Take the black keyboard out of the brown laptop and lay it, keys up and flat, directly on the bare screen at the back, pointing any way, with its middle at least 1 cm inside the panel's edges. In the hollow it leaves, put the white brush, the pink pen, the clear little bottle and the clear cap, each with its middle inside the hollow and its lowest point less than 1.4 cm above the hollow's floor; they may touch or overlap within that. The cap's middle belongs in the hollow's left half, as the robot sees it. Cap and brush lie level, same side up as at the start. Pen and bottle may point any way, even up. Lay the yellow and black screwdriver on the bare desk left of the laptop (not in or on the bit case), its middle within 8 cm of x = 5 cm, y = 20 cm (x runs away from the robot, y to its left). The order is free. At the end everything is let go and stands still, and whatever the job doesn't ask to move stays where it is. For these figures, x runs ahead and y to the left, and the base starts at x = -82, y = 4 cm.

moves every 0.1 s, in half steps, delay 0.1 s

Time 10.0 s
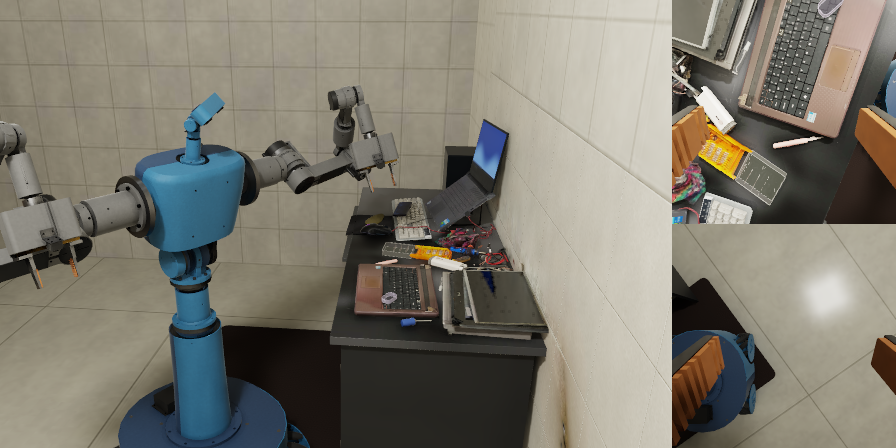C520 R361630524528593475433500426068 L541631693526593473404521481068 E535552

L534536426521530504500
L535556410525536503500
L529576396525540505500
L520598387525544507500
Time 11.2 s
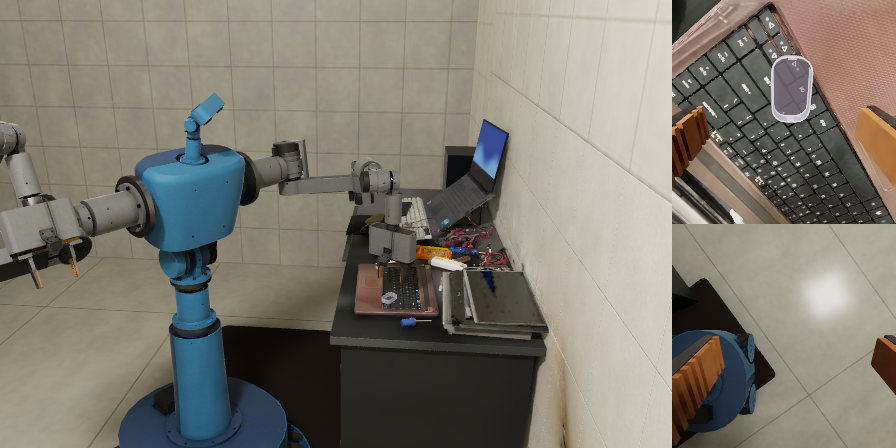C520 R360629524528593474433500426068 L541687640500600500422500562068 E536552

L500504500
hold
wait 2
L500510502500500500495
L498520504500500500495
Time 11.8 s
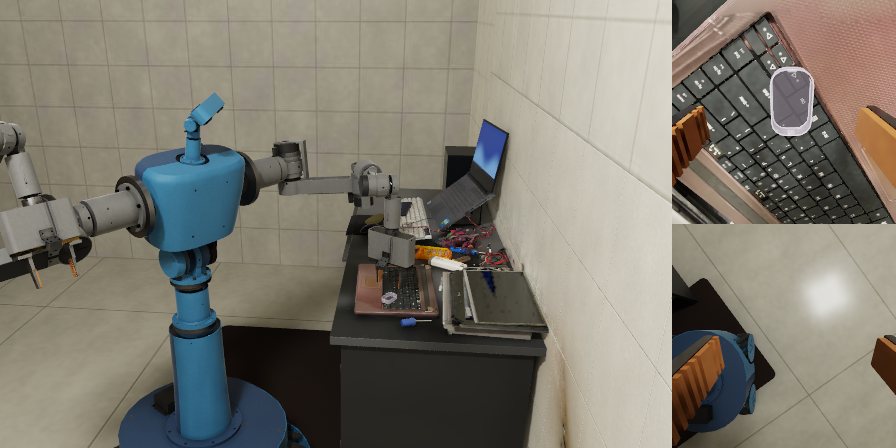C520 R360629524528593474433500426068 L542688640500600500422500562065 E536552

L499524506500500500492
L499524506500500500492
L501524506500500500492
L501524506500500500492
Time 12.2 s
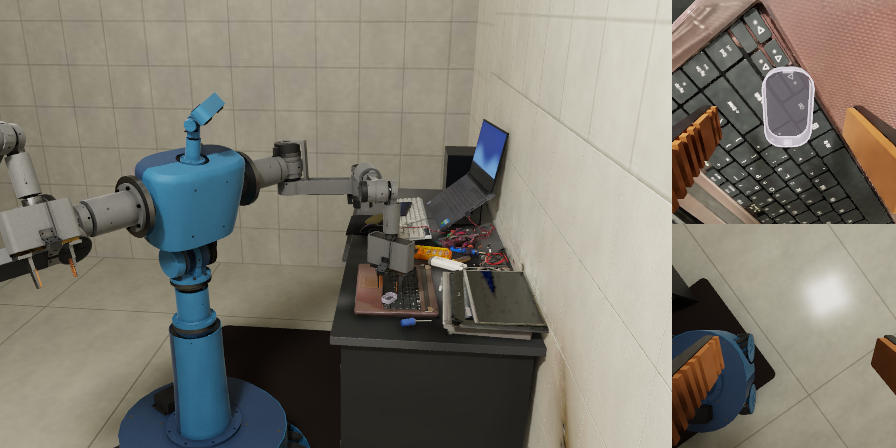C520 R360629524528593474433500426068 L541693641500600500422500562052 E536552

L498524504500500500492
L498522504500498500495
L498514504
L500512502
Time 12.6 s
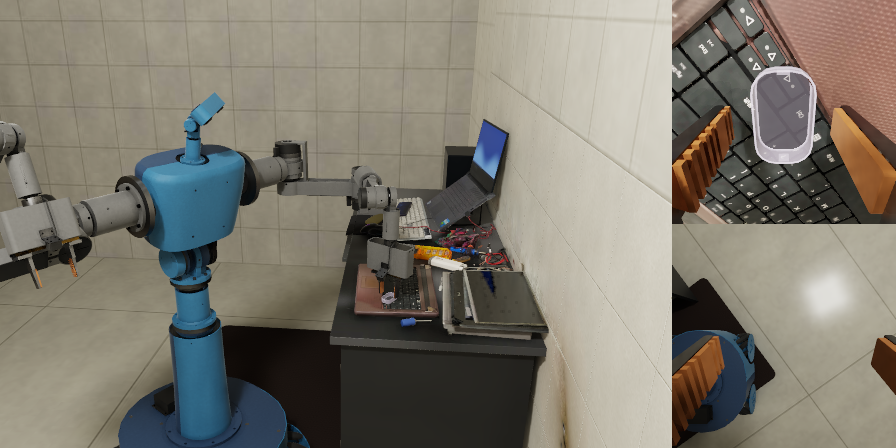C520 R360629524528593474433500426068 L541697642500600500421500562045 E536552

L500516500
L500512500
L500510500
L500510500
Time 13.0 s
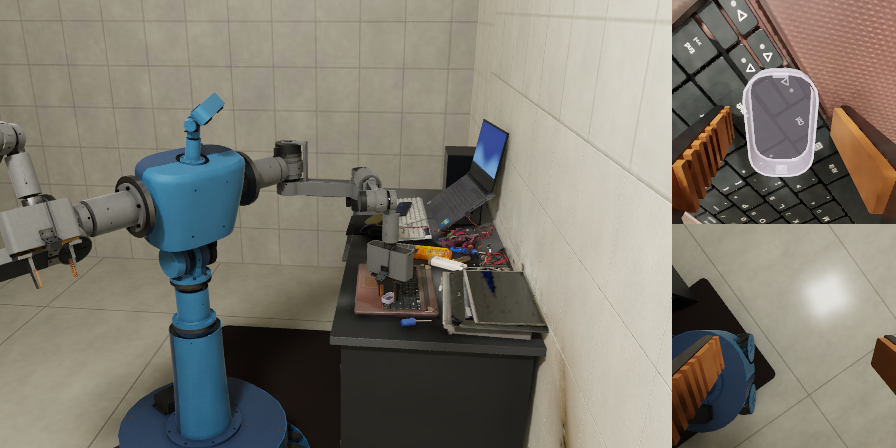C520 R360629524528593474433500426068 L541700642500600500421500562045 E536552

L500506500500500500495
L500502500500500500495
L500500500500500500492
L500500500500500500492
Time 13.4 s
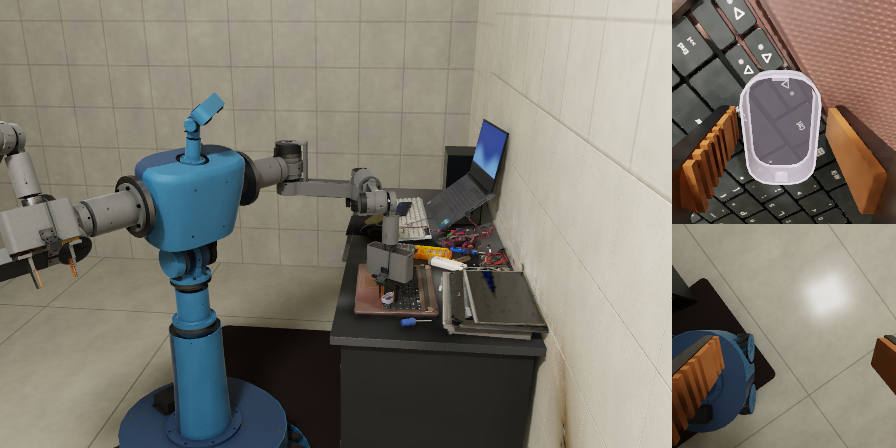C520 R360629524528593474433500426068 L541701642500600500421500562035 E536552

L500500500500500500492
L500500500500500500492
L500500500500500500492
L500502500500500500492
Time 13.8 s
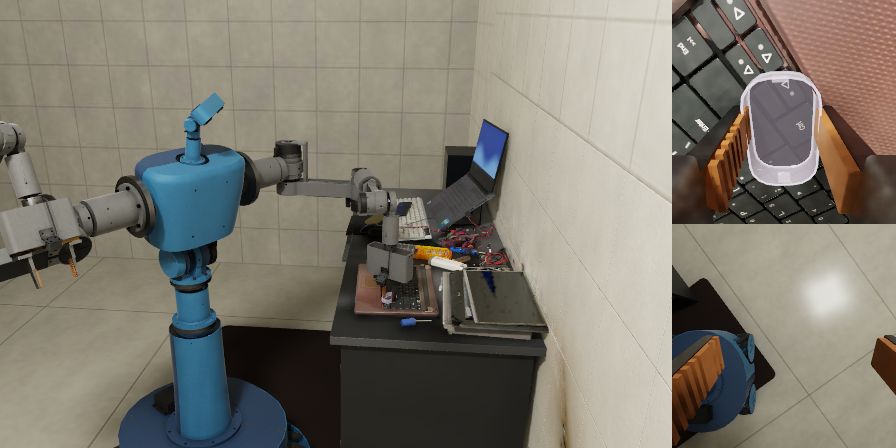C520 R360629524528593474433500426068 L541701642500600500421500562029 E536552

L500502500500500500495
L500500500500500500506
L500492500
L500484500
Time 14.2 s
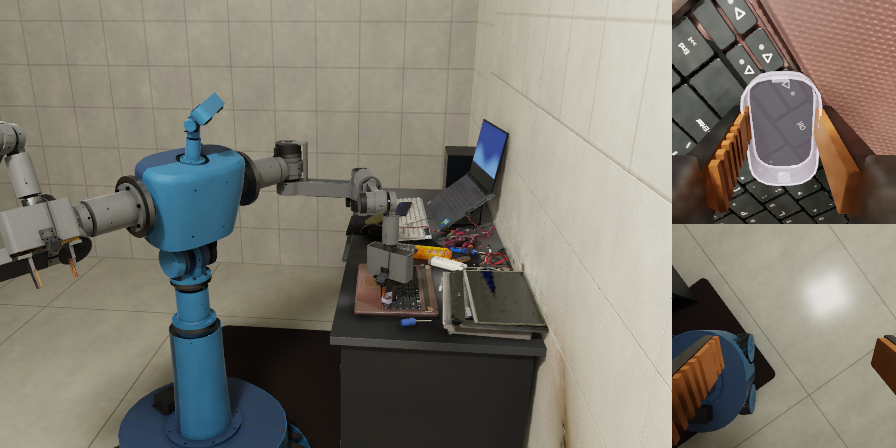C520 R360629524528593474433500426068 L541701642500600500421500562029 E536552

L500480500
L500480500
L500480500
L500482500
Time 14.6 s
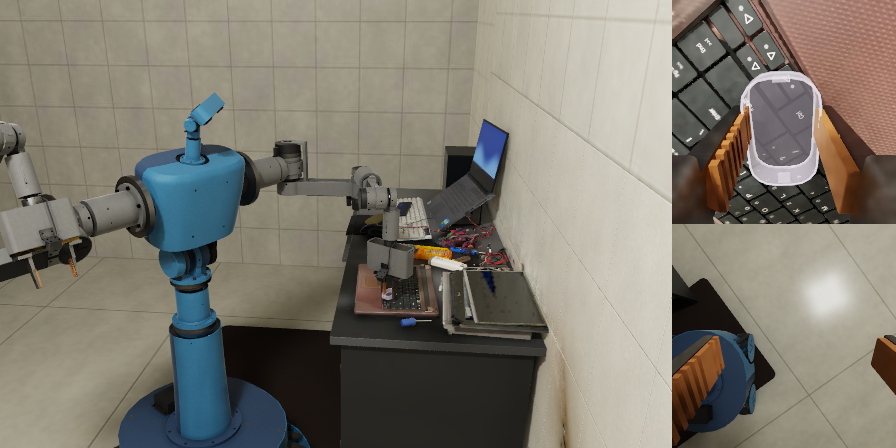C520 R360629524528593474433500426068 L541697642500600500421500562029 E536552

L500490500
hold
hold
hold
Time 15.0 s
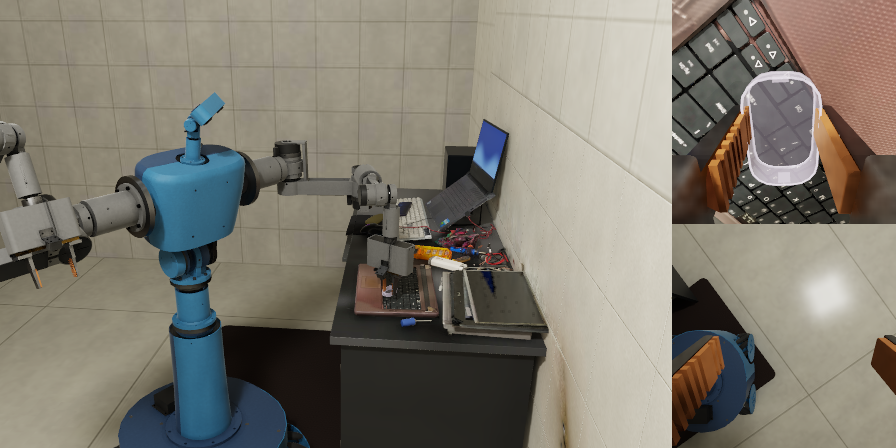C520 R360629524528593474433500426068 L541695642500600500421500562029 E536552

L499500508500498502500
L501498530500486502500
L500498556500472500500
L497498579500464500500
L490500592500458500500
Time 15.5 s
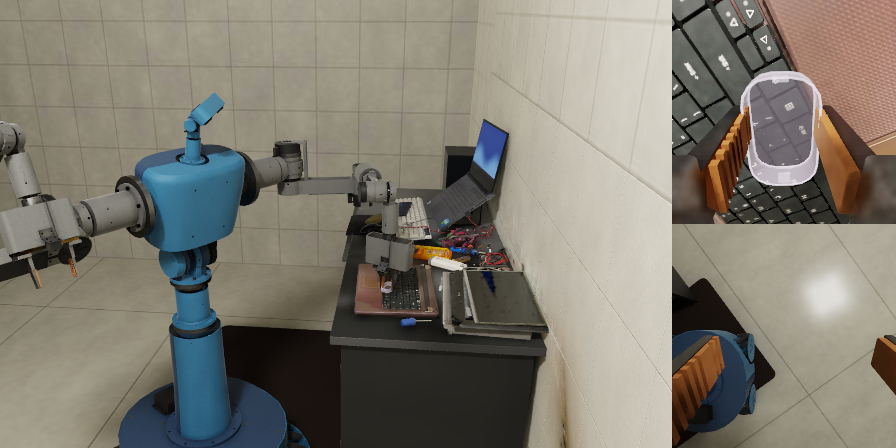C520 R360629524528593474433500426068 L541695650499600500413500550029 E536552

L483500597500456500500
L474500595500458500500
L471500584500460500500
L473500563500470500500
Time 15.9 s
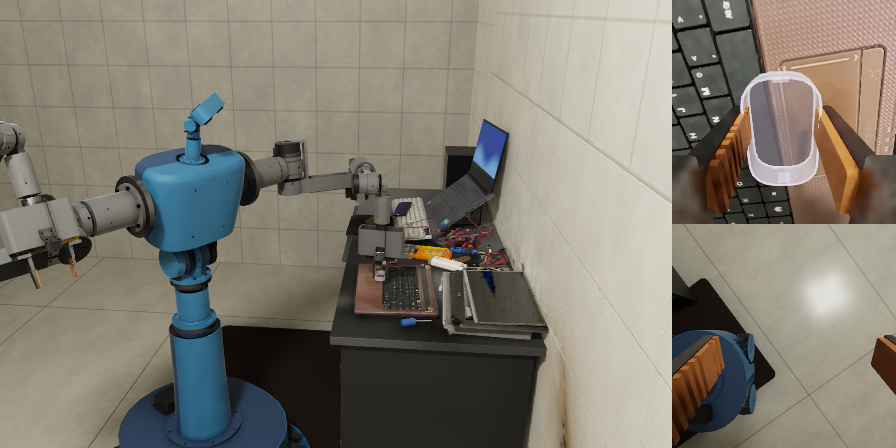C520 R360629524528593474433500426068 L536695669499600499402500520029 E536552

L482502538500482500500
L494502517500492500500
hold
hold
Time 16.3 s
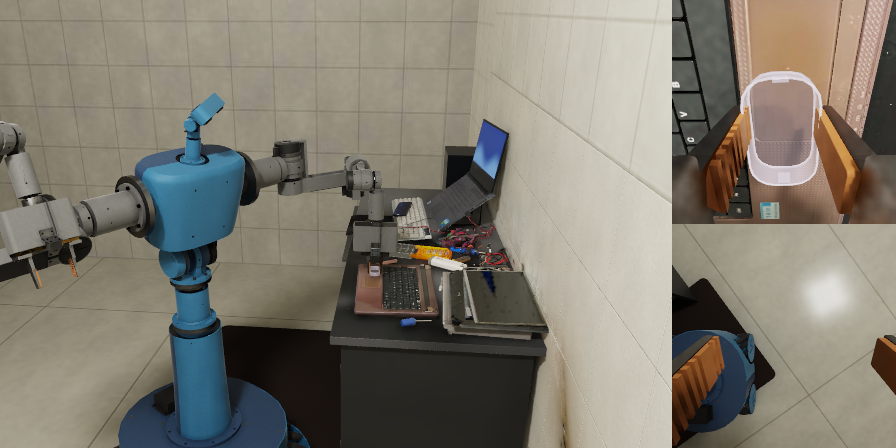C520 R360629524528593474433500426068 L533695676500600499400500508029 E536552

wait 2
L500510500
L500518500
L500514500
L500514500
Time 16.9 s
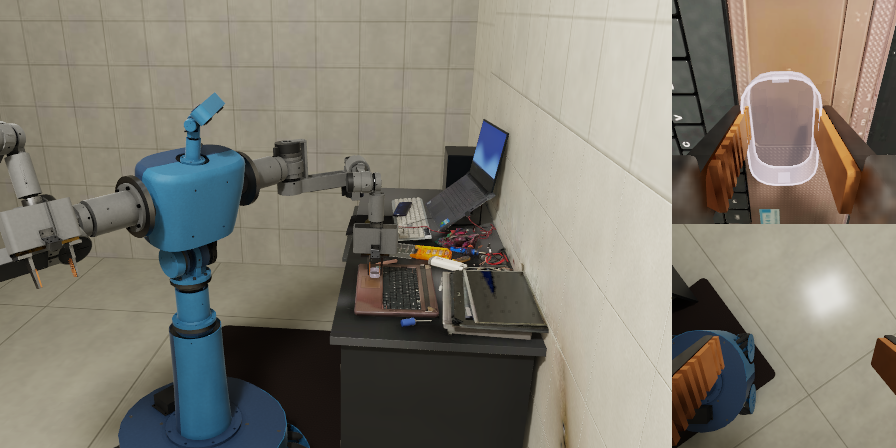C520 R360629524528593474433500426068 L533696676500600499400500508029 E536552

L500516500
L500514500
L500512500
L500512500
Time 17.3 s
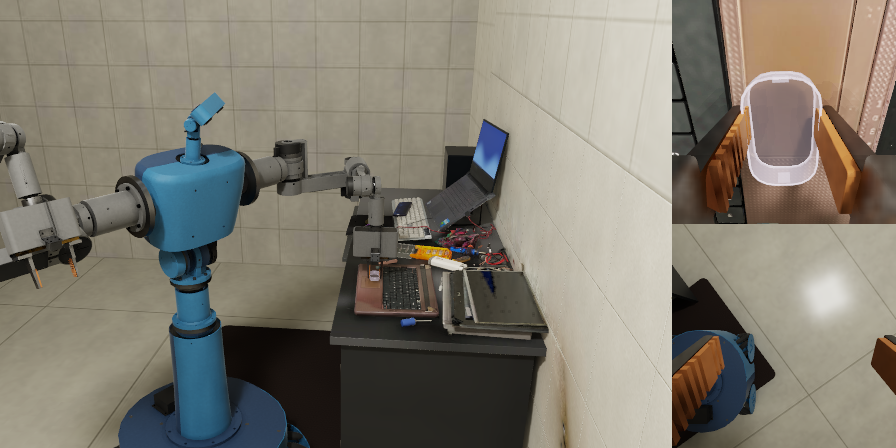C520 R360629524528593474433500426068 L533699676500600499400500508029 E536552

L500508500500500500514
L500504500500500500511
hold
hold
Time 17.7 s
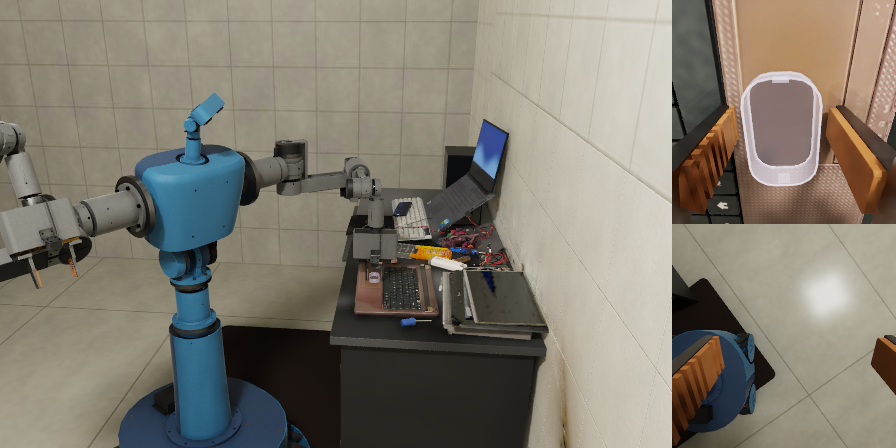C520 R360629524528593474433500426068 L533701676500600499400500508040 E536552

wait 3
L500492500
L500484500
L500482500500502500495
L500482500500500500495
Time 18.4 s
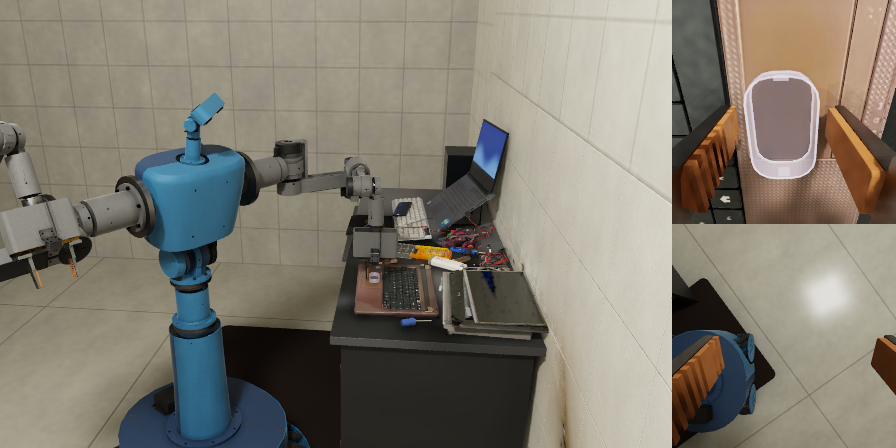C520 R360629524528593474433500426068 L533698676500600499400500508036 E536552

L500482500500500500492
L500482500500500500493
L500490500
hold
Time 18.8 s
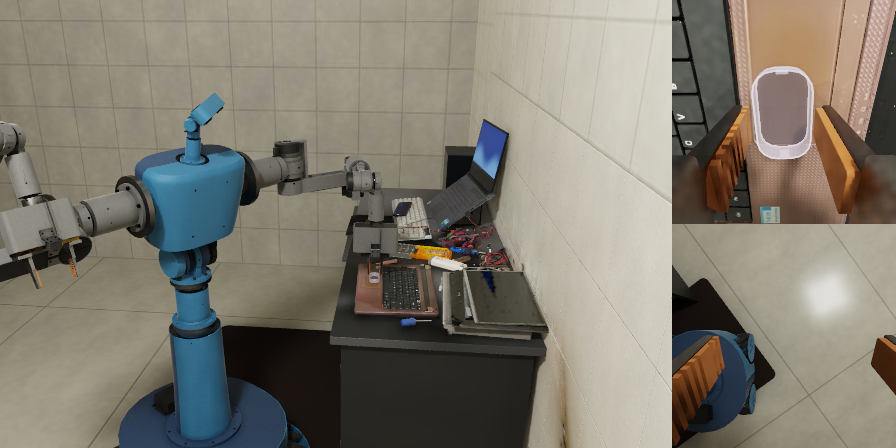C520 R360629524528593474433500426068 L533695676500600499400500508029 E536552

hold
hold
L500500502502498500500
L503500506502490500500
L505500511500482502500
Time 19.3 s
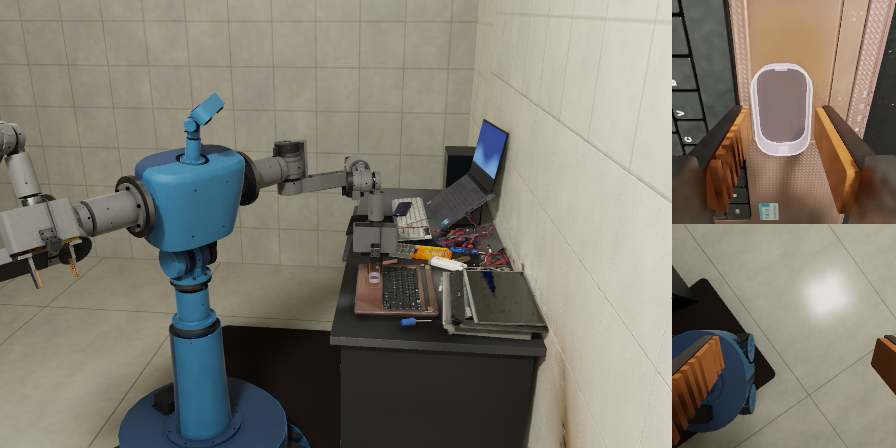C520 R360629524528593474433500426068 L533695677500600500400500505029 E536552

L508500519500472502500
L513500525500464502500
L513500531500458504500
L514500535500450504500
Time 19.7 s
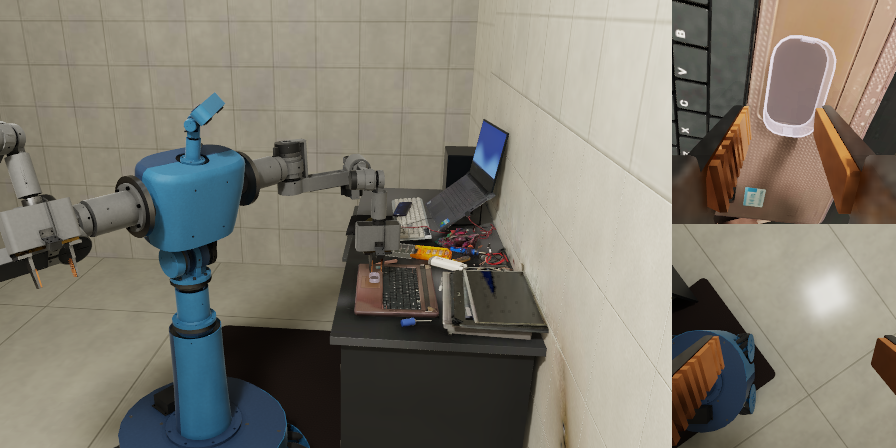C520 R360629524528593474433500426068 L535695682498600500402498479029 E536552

L516500538500444504500
L517500542500440504500
L515500545502436504500
L513502547503434506500
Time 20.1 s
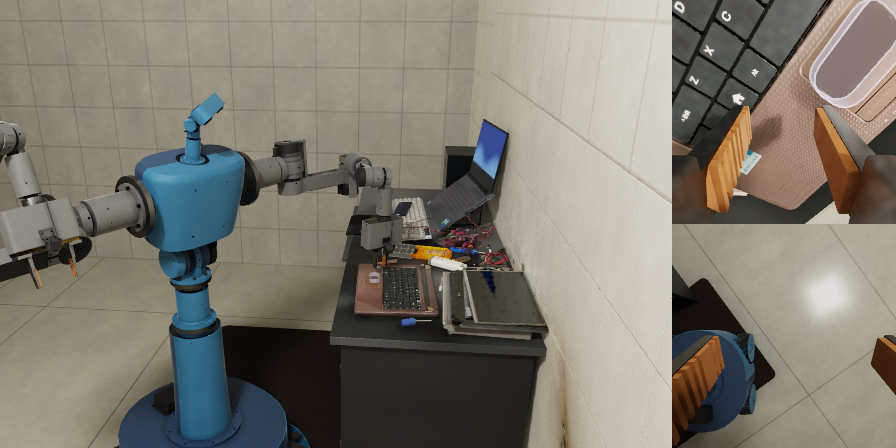C520 R360629524528593474433500426068 L538695689495600499418496443029 E536552

L511502549503434506500
L509500549503432506500
L507500547503432506500
L507500547503434506500
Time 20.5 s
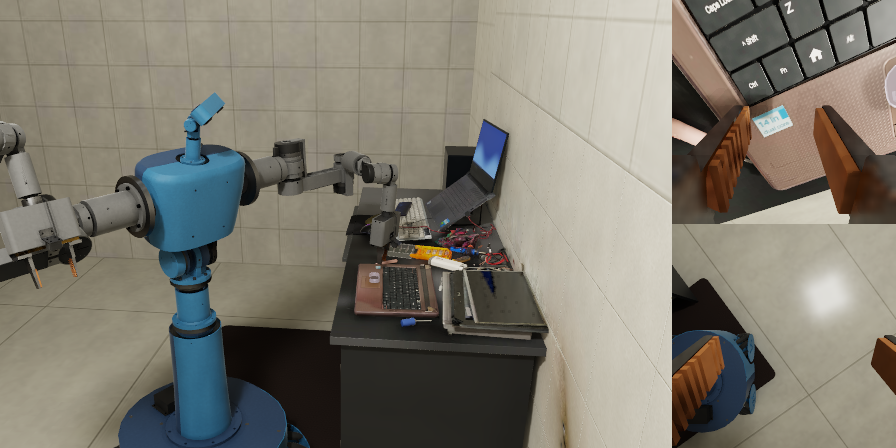C520 R360629524528593474433500426068 L541695701491600498463495407029 E535552

L505500546503438506500
L503500544503440506500
L502502540505444506500
L502502536503448506500
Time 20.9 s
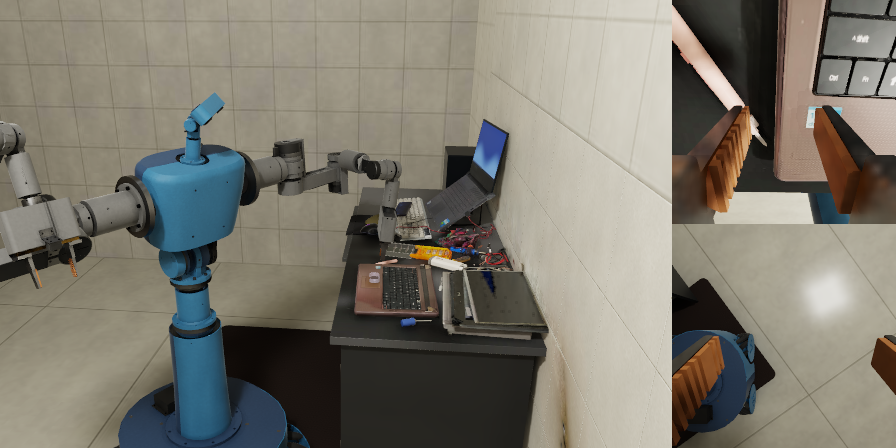C520 R360629524528593474433500426068 L542695710489599496508497400029 E535552

L500500532503454506500
L499500528502462504500
L498500522502470504500
L498500516502478504500
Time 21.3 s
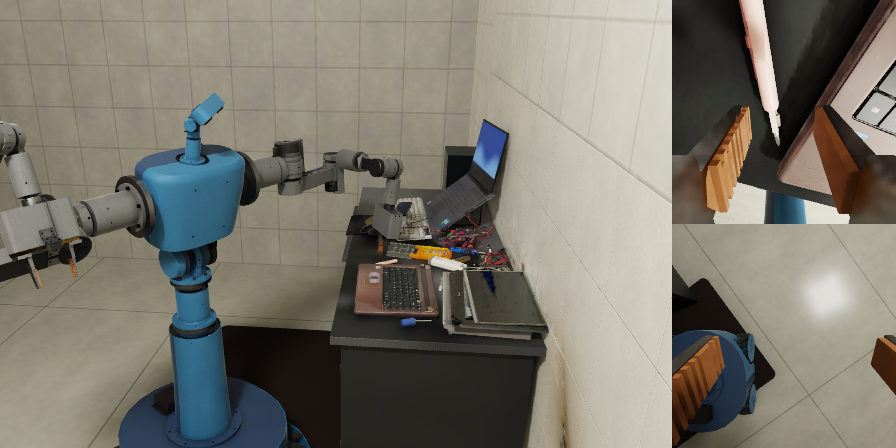C520 R360629524528593474433500426068 L542695716487599494537499407029 E535552

L499502508500488502500
hold
hold
hold
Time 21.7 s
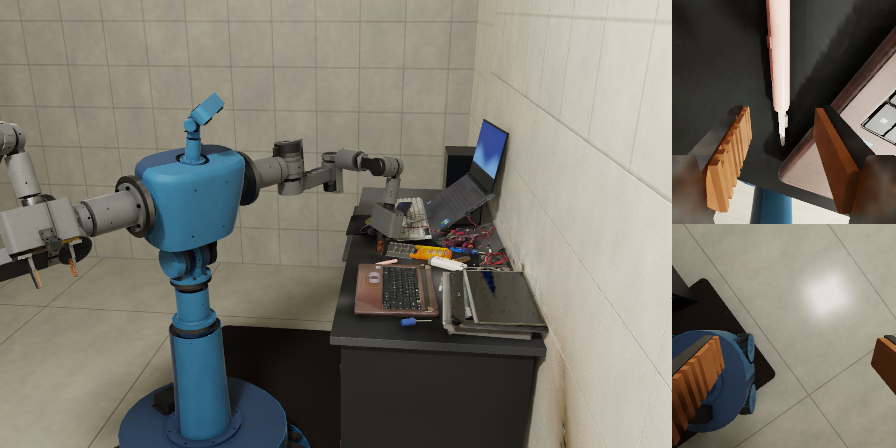C520 R360629524528593474433500426068 L541695717486599493542500409029 E535552

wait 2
L500510500
L500522502500498500500
L500526502
L500526502500498500500
L500526502
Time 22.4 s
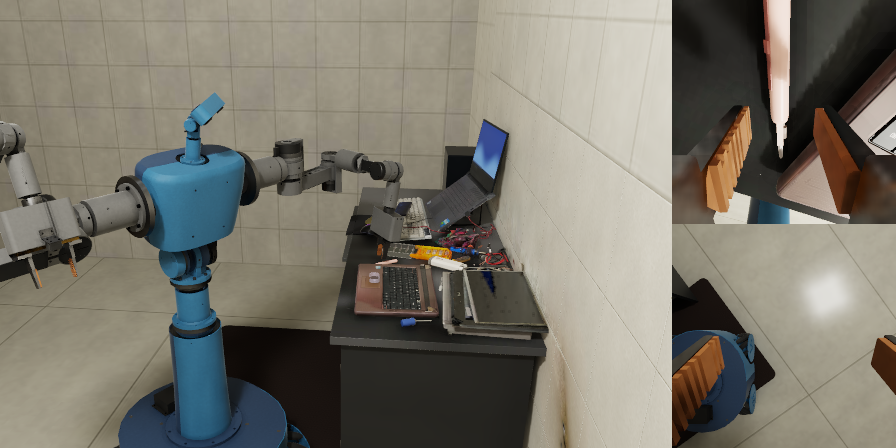C520 R360629524528593474433500426068 L542700717486599493544499410029 E535552

L500526502
L500522500
L498516500
L498512502
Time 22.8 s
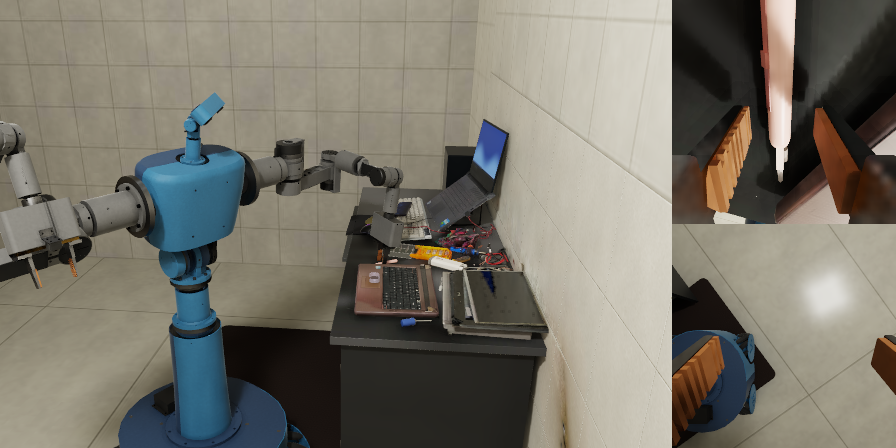C520 R360629524528593474433500426068 L542704717486599493544499410029 E535552

L500510502
L500508500
L500508500
L500504500500500500471
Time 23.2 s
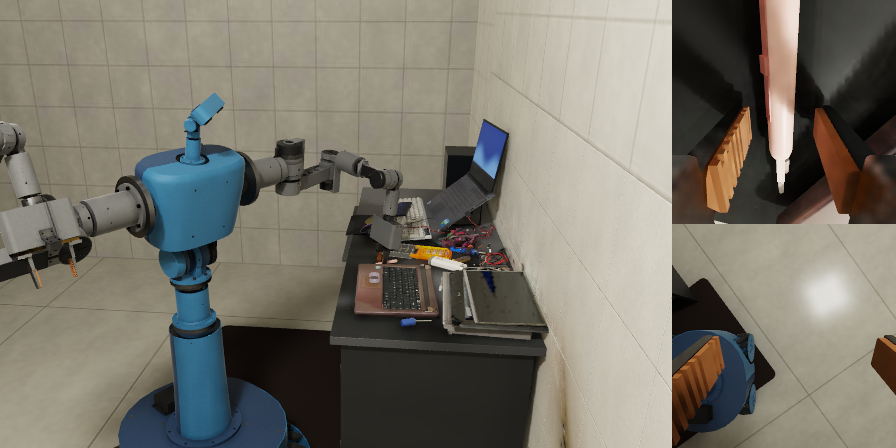C520 R360629524528593474433500426068 L541706717486599493544499410029 E535552

L500502500502500500471
L500500500502500500490
L500500500500500500490
L500500500500500500490
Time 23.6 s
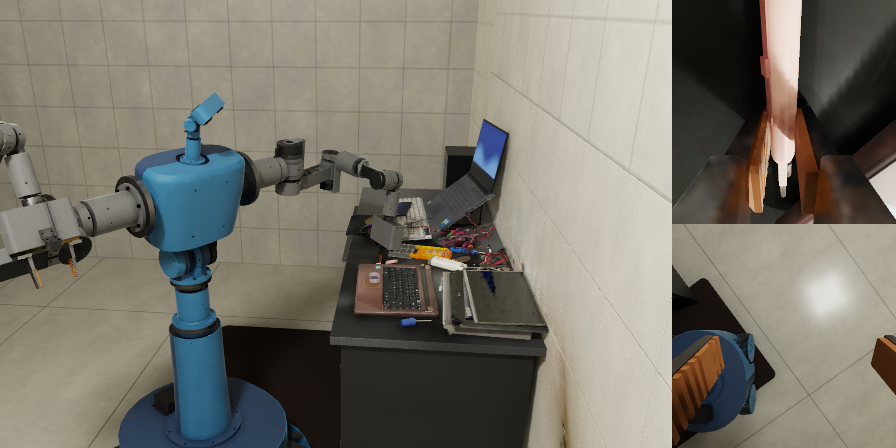C520 R360629524528593474433500426068 L542706717487599493544500410010 E535552

L500490502
L500478502
L500474500
L500474500
L500474500
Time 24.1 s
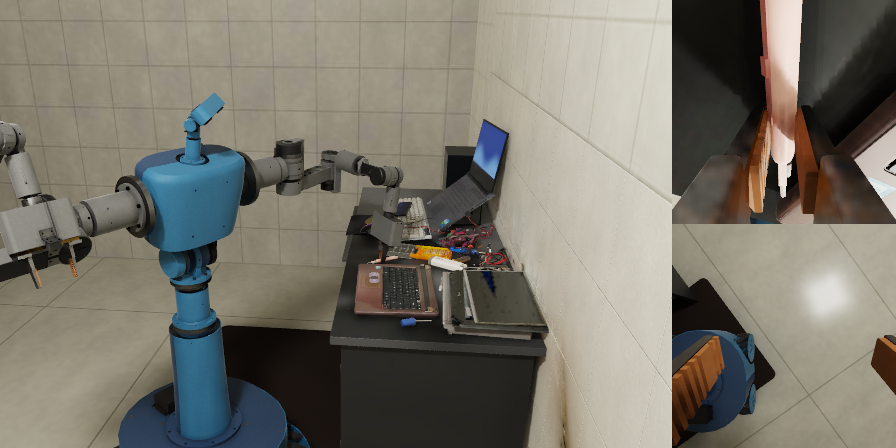C520 R360629524528593474433500426068 L542702717487599494544500410010 E535552

L500474500
L500474500
L500474500
L500474500
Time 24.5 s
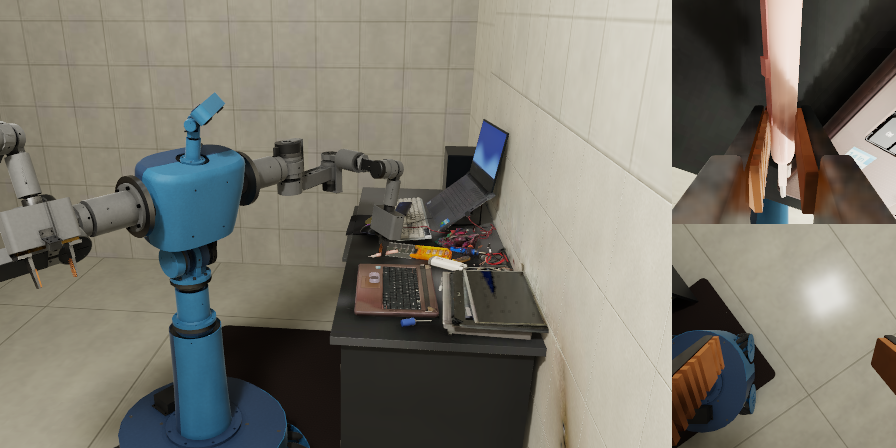C520 R360629524528593474433500426068 L542696717487599493544500410010 E535552

L500474500
L500486500
hold
hold
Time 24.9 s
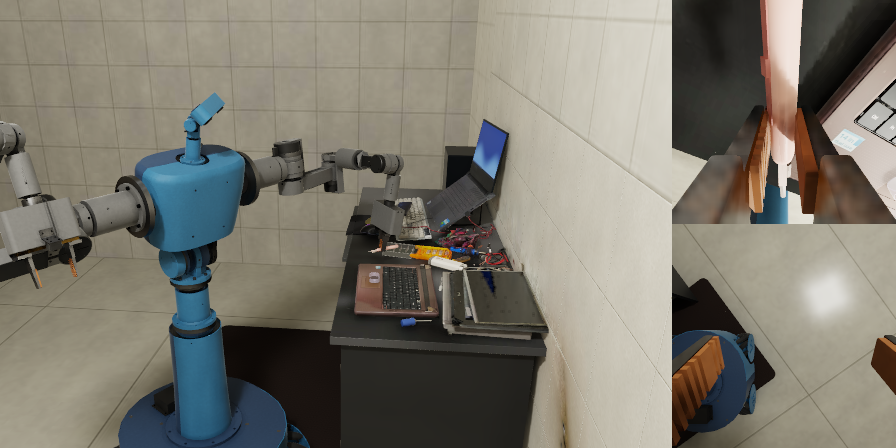C520 R360629524528593474433500426068 L542693717487599493544500410010 E535552

hold
L504502502504500500490
L513506509513502494490
L526510515525504489490
L538512516536506484490
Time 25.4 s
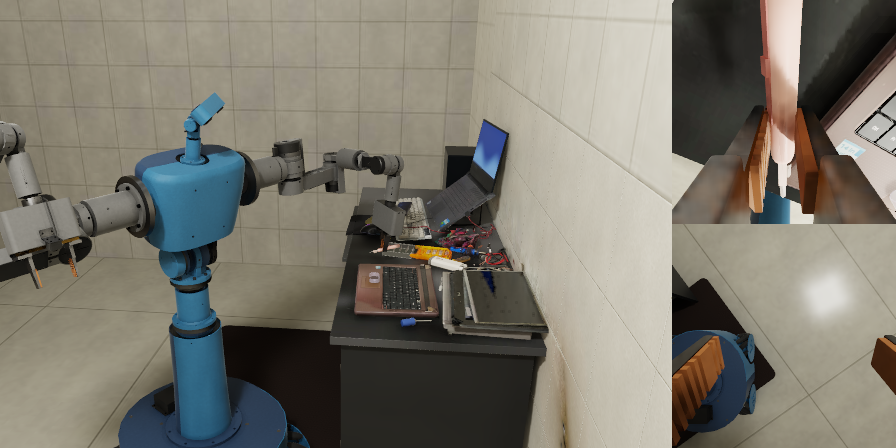C520 R361629524528593474433500426068 L545694719491600503544507410010 E536552

L547508509542508477490
L558500498543510469490
L562492481540512463490
L558484463536514462490
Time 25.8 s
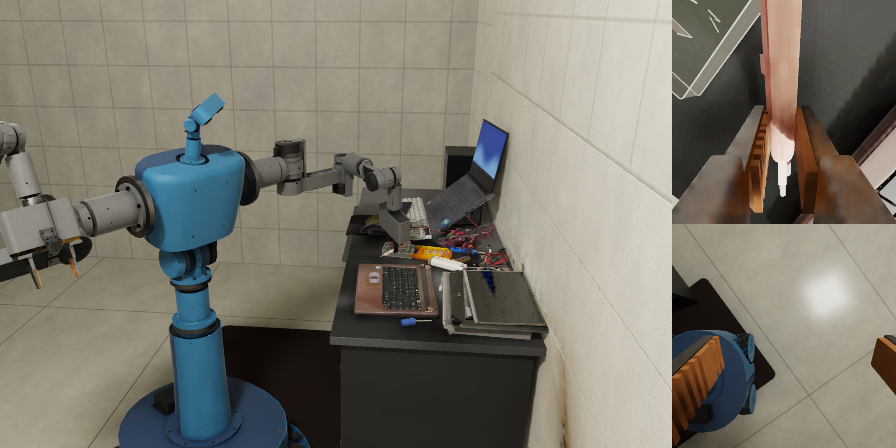C520 R361629524528593474433500426068 L555694720510595530543523413010 E536552

L551480448528514461490
L542478439520512462490
L530480440514512466490
L519484450509510475490
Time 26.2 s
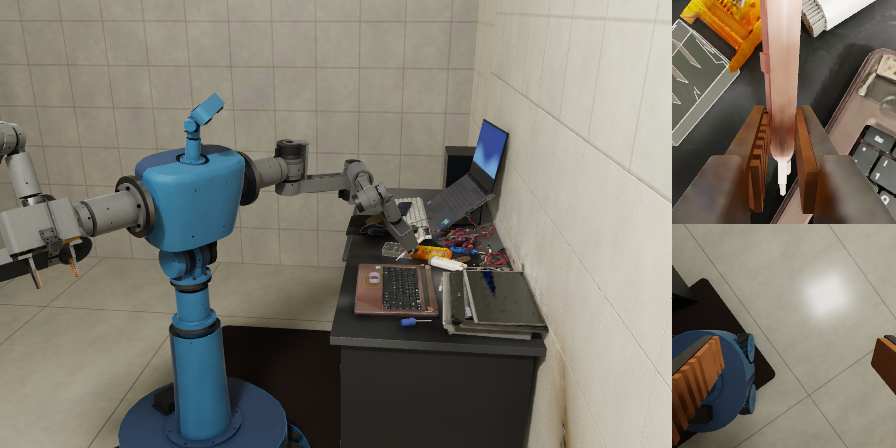C520 R361629524528593474433500426068 L565690710538581545543528414010 E536552

L508490467504506485490
L503496488
hold
hold
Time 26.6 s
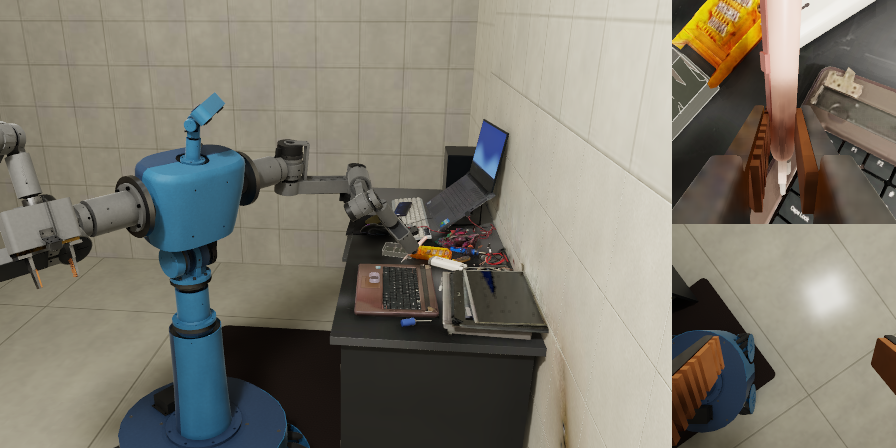C520 R361629524528593474433500426068 L567688704547576546542526413010 E536552

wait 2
L500506500
L500516502
L500518504
L500510504
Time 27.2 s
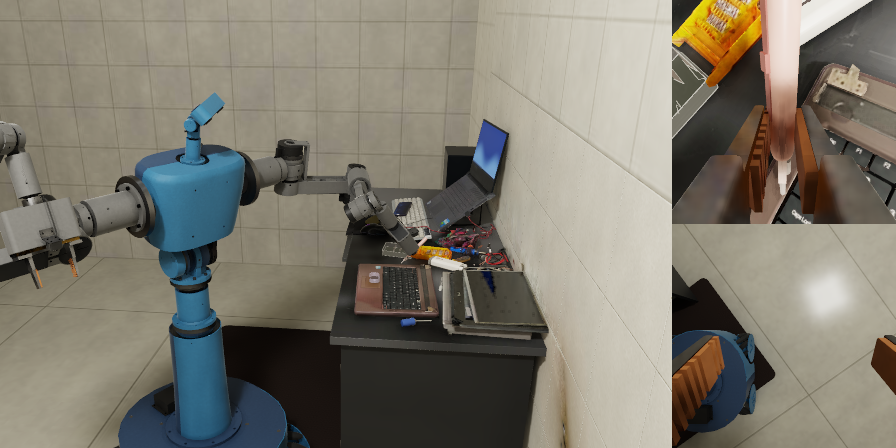C520 R361629524528593474433500426068 L567690704547575546542527413010 E536552

hold
hold
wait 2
L502504498
L502510498
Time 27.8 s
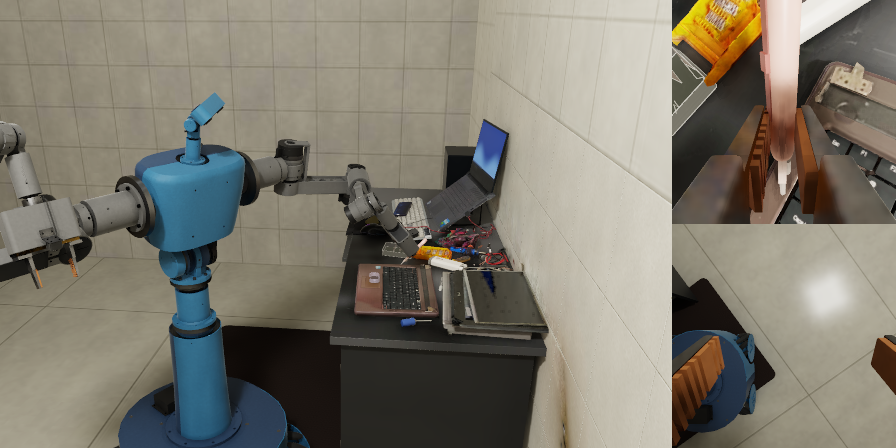C520 R361629524528593474433500426068 L567691705547575546543527414010 E536552

L500512498
L500512498
L501506492
L499504488
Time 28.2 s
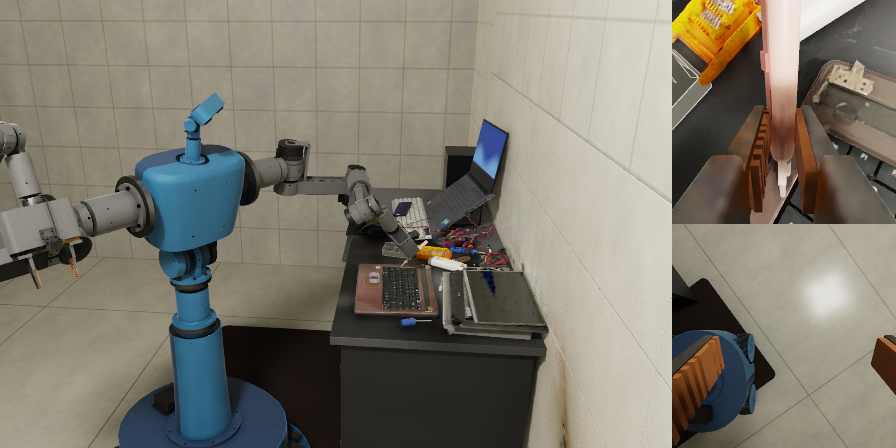C520 R361629524528593474433500426068 L567692704547575546543527414010 E536552

L497502488
L499502488
L500500496
L500498504
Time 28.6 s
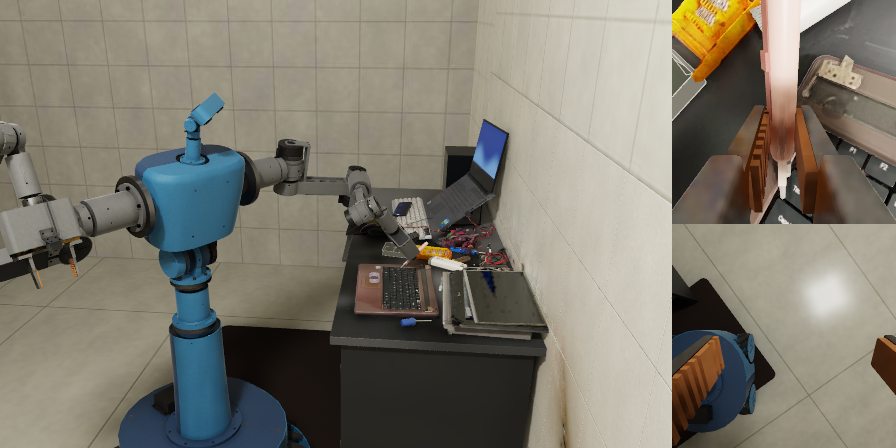C520 R361629524528593474433500426068 L567692703547575547543527414010 E536552

L501498506
L501498508
L500502504
L498506500
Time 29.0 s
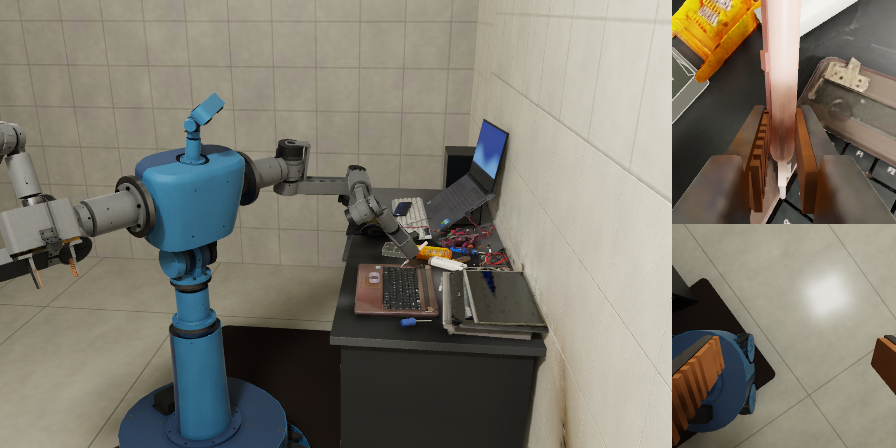C520 R361629524528593474433500426068 L567692704547575547543527414010 E536552

L498506500
L500506500
L499506494
L499504490
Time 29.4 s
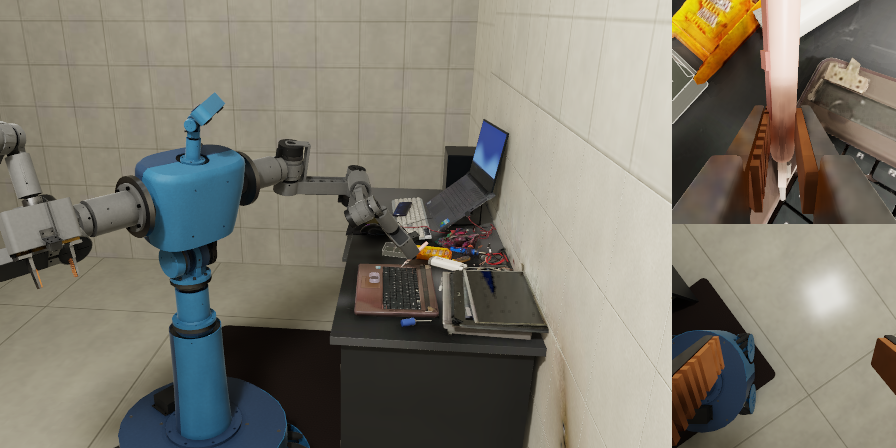C520 R361629524528593474433500426068 L567693704547575547543527414010 E536552

L497502488
L497502488
L499496492
L500490496
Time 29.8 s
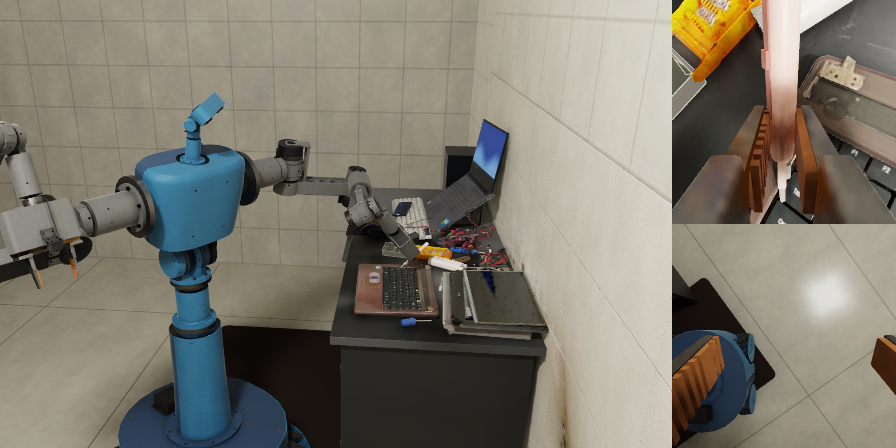C520 R361629524528593475433500426068 L567693703547575547543527414010 E536552

L500488496
L500486498
L500486498
L500484498
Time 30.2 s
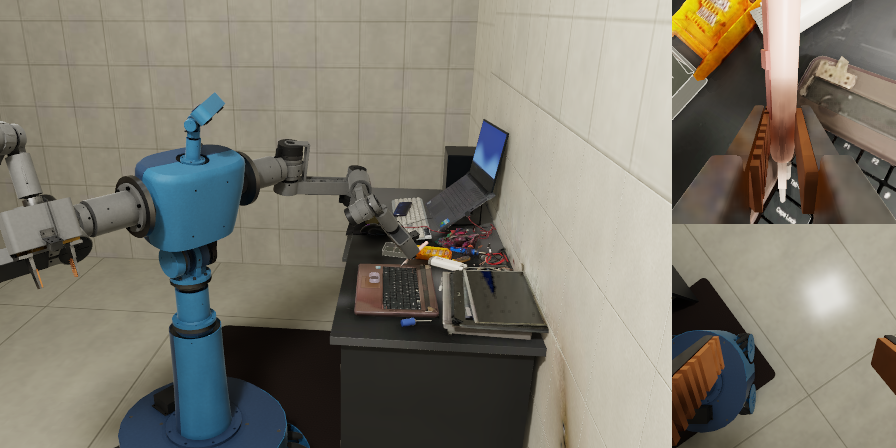C520 R361629524528593475433500426068 L567691702547575546543526414010 E536552

L500482498
L500480496
L500480498
L500480498
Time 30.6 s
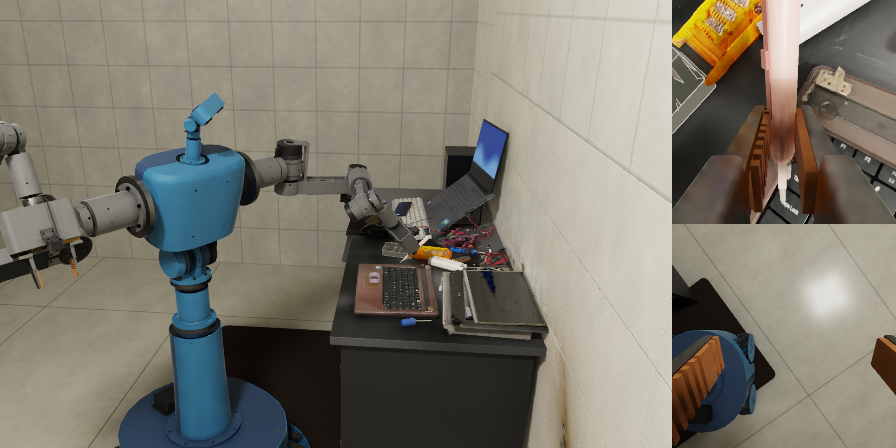C520 R361629524528593475433500426068 L567687702547575546543526414010 E536552

L500478496
L502478496
L502488498
hold
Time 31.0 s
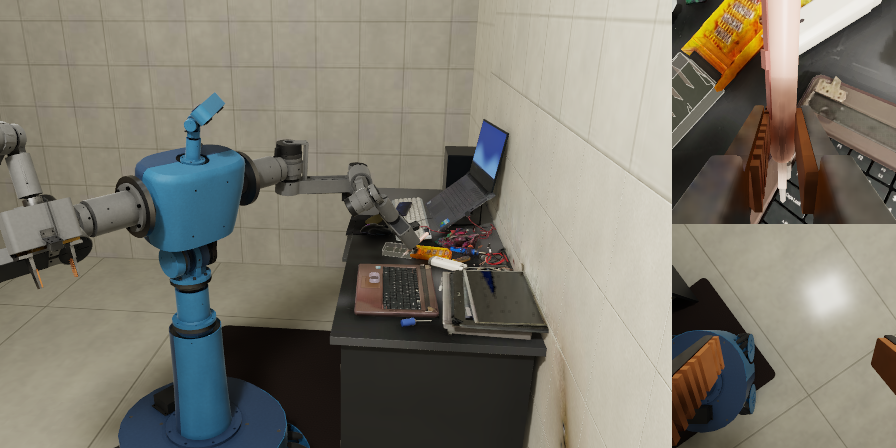C520 R361629524528593475433500426068 L567682701547575546543526414010 E536552

hold
hold
L499512506
L498534518
L498538522
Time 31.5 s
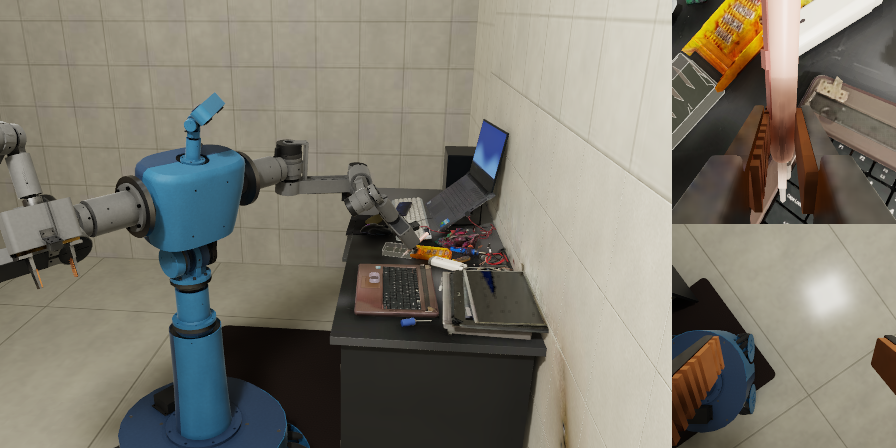C520 R361629524528593474433500426068 L567684702547575546543527414010 E536552

L499518512
L500504502
hold
hold
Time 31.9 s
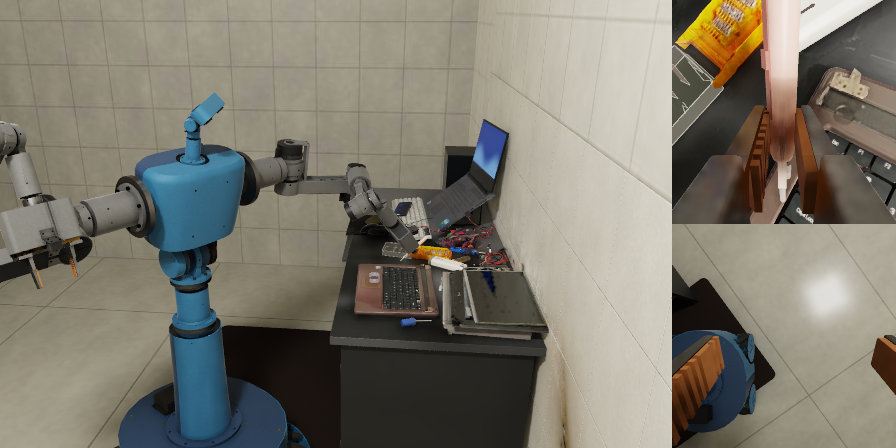C520 R361629524528593474433500426068 L566688705547575547543527414010 E536552

hold
L502506500
L506518501
L506522503
L502512502
hold
